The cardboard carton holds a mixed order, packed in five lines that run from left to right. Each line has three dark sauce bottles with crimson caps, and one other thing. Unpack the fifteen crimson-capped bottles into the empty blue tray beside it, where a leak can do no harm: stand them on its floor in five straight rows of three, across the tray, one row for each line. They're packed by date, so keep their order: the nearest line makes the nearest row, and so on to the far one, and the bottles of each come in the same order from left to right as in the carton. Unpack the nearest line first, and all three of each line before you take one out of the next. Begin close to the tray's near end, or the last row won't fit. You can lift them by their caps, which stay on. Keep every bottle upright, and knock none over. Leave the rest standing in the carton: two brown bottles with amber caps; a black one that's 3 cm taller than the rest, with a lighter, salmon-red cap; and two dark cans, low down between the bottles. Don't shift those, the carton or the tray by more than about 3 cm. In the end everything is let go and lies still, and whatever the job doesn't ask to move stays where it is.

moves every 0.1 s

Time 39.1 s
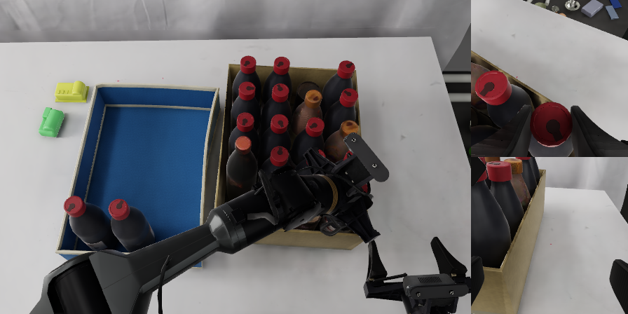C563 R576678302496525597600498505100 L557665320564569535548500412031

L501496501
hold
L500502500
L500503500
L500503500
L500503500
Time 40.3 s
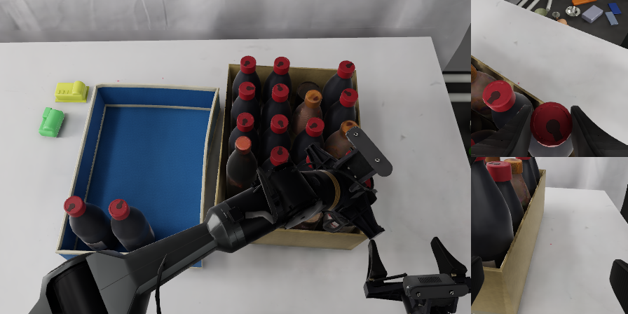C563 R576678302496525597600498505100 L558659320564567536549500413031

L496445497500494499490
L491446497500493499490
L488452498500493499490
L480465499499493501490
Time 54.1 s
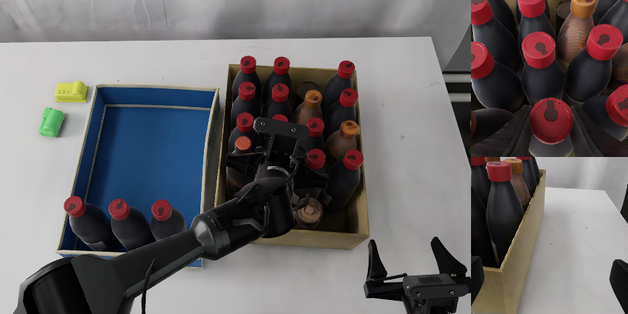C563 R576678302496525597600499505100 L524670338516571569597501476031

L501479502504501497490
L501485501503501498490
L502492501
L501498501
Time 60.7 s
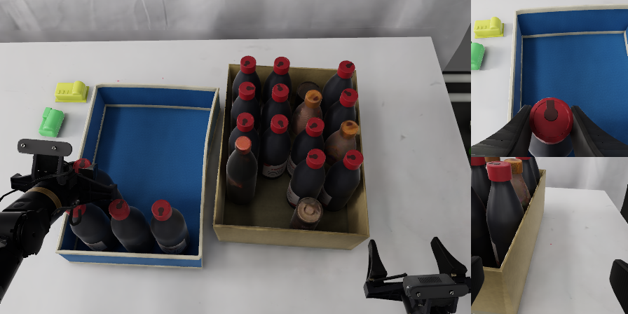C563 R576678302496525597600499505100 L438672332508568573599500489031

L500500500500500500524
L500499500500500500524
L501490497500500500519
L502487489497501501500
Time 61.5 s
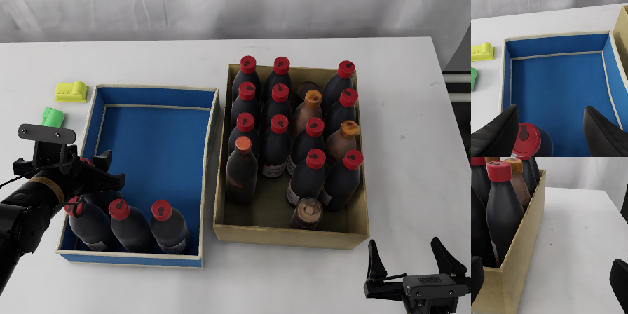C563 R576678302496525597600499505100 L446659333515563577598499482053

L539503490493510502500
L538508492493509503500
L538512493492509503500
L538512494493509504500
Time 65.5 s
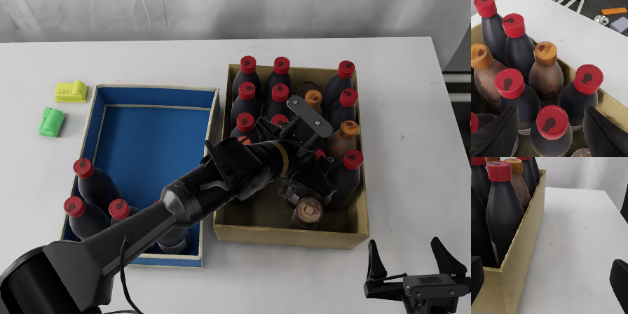C563 R576678302496525597600499505100 L540662337560565547562499422053

L497513496497501504500
L497510496498501504500
L498507497499501503500
L498505498
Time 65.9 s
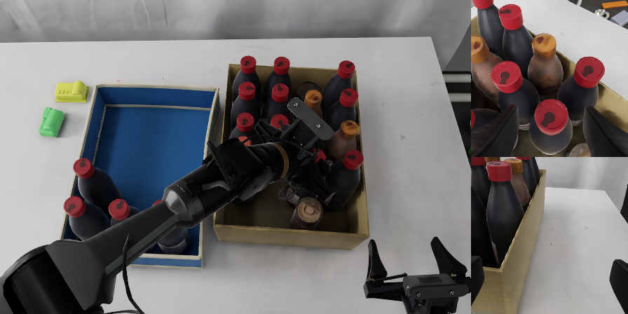C563 R576678302496525597600499505100 L539664336558567545562500421053

L499504499
L499502499
hold
hold
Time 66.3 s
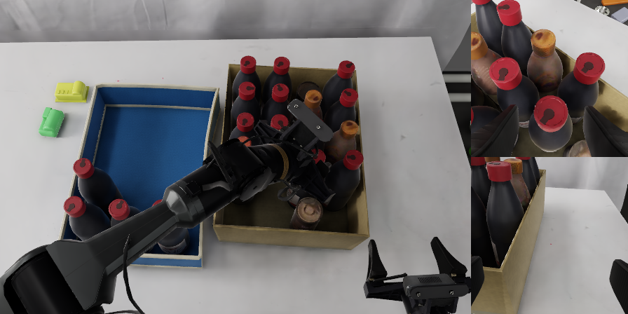C563 R576678302496525597600499505100 L539665336558568545561500421053

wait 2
L502505502
L504509504
L505511505
L505507504
L505504504
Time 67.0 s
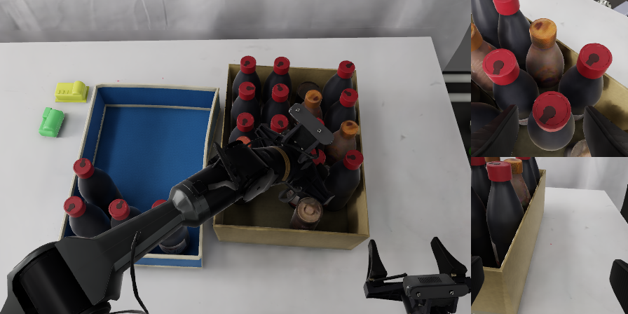C563 R576678302496525597600499505100 L539669336556570544561500421053

L506502504
L506503505501500497500
L507504505
L507504505
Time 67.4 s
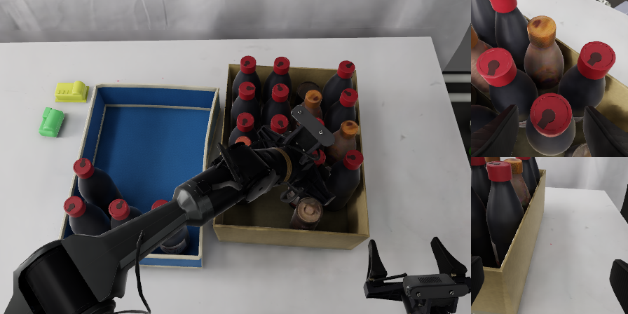C563 R576678302496525597600499505100 L540671337557570544561500421053

L505502504
L504498504
L503496503502499498500
L503496503
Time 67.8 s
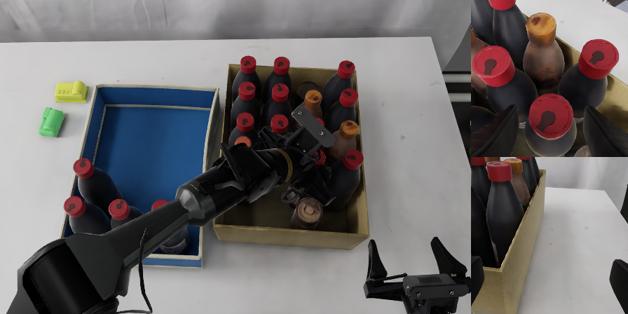C563 R576678302496525597600499505100 L541672337557570544561500421053

L503495503
L503495503
L502496503
L501497502
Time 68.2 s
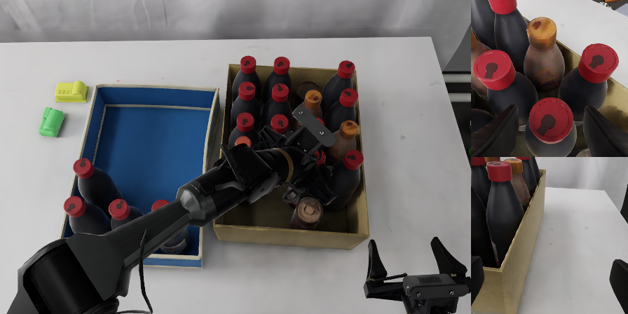C563 R576678302496525597600499505100 L541672338557569545561500421053

L501498501
hold
hold
hold
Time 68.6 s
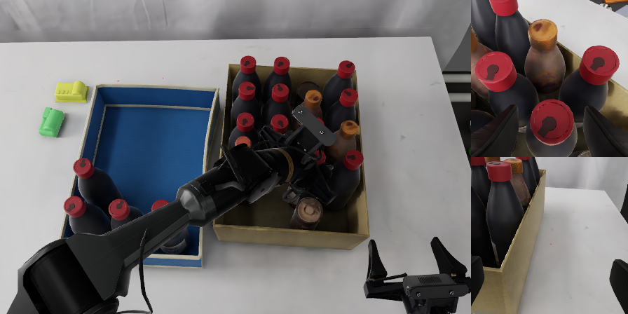C563 R576678302496525597600499505100 L541671338557568545562500421053

L500499500500500499460
L500499500500500499460
L500500500500500500462
L500500500500500500470
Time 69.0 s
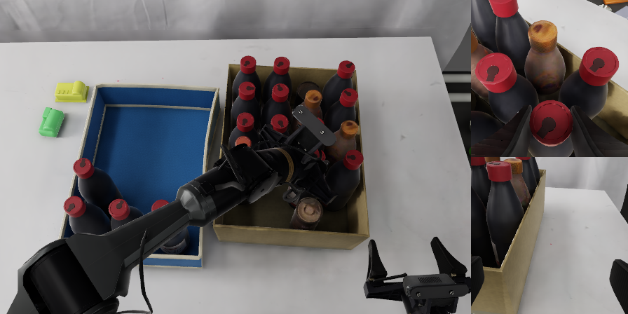C563 R576678302496525597600499505100 L542671338558568545562500421031

L500500500500500500470
L500500500500500500470
L500492500
L501484500500500499490
L498478500
L496472500
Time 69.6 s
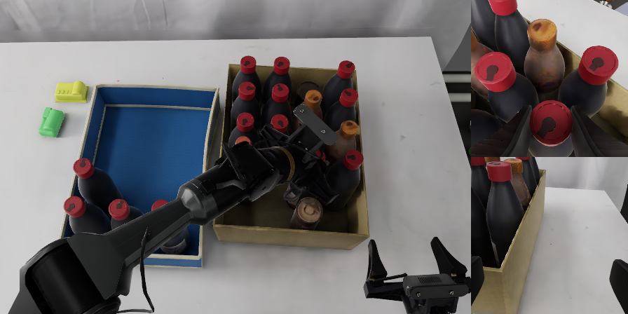C563 R576678302496525597600499505100 L541671338556570544561500421031

L497473500502500498490
L499474500503500496490
L501474501503499495490
L501474502503500495490
L501474502503500495490
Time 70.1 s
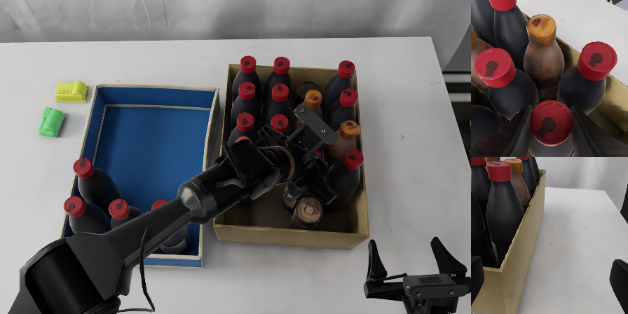C563 R576678302496525597600499505100 L541671337555571543561500421031

L501474502504500495490
L501476502503499495490
L501479502503499496490
L501486502502500497490
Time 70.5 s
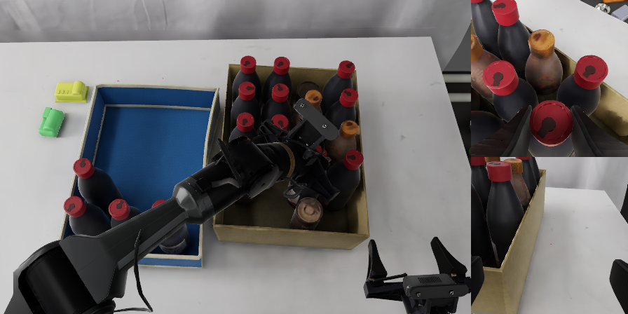C563 R576678302496525597600499505100 L541666337558569545561500421031

L500494502
hold
L500502500
L501502500
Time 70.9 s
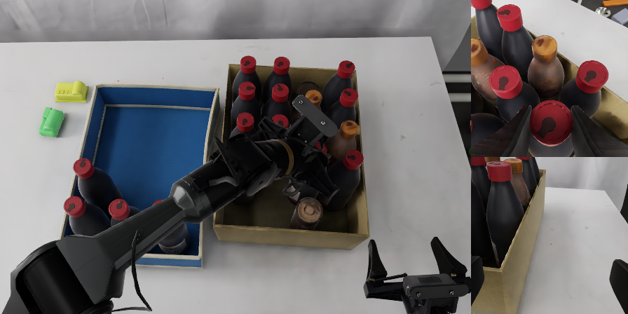C563 R576678302496525597600499505100 L541665338558568545562500421031

L501502499
hold
hold
hold
hold
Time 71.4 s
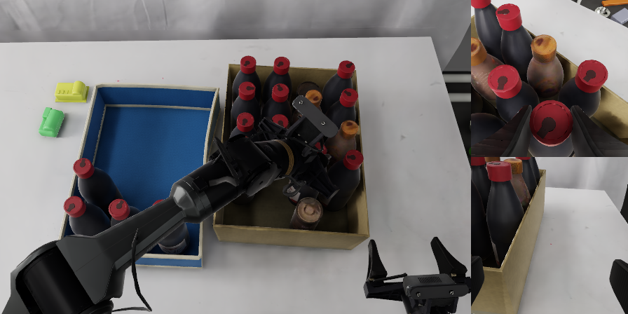C563 R576678302496525597600499505100 L541665338558568545562500421031

hold
hold
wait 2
L494490500500498500490
L487481500501497500490
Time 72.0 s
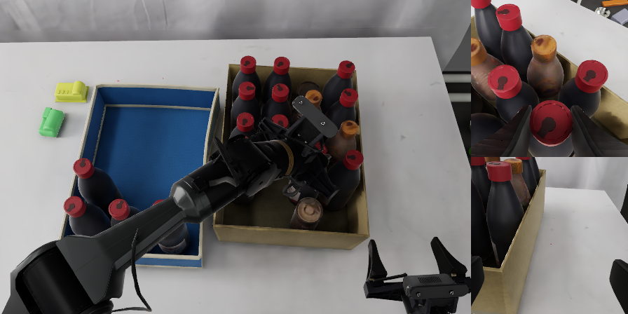C563 R576678302496525597600499505100 L541664337558568545562499421031

L478472498501496500490
L471467497500495500490
L468467494500493501490
L468470491499493502490
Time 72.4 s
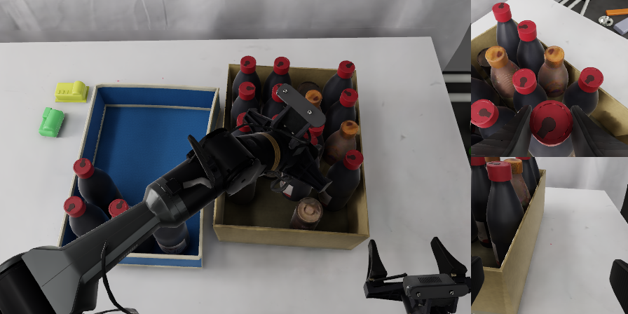C563 R576678302496525597600499505100 L534653336557566549566499424031

L470473485498493503490
L473475480498493503490
L474476477498492503490
L475476475498493502490
